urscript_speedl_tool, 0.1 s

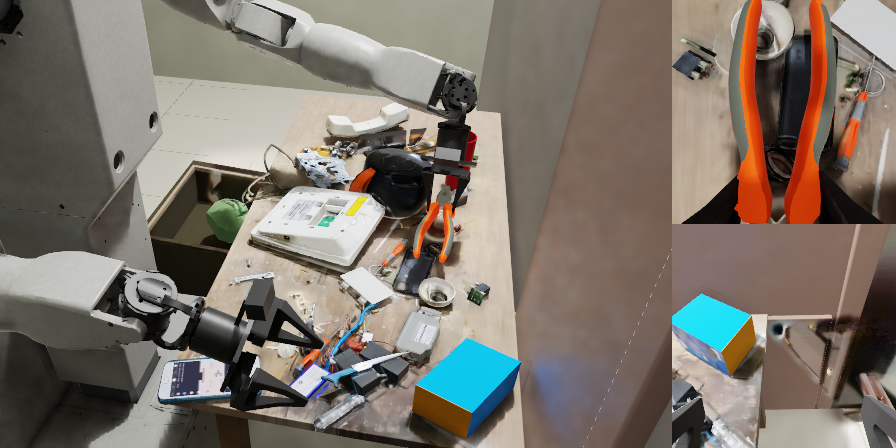R -26 612 504, 93 34 -16, -18 2 -98, 89. L 209 676 944, -14 82 -56, -97 0 25, 41. Camera 777, 1 61 80, 100 -2 0

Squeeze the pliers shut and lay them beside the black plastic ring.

speedl(in_tool([0.000, 0.000, 0.000, 0.00, 0.00, 0.00]), a=5) # right
rq_move(2) # right
speedl(in_tool([-0.071, -0.112, -0.017, 0.00, -0.02, -0.03]), a=5) # left
rq_move(254) # left
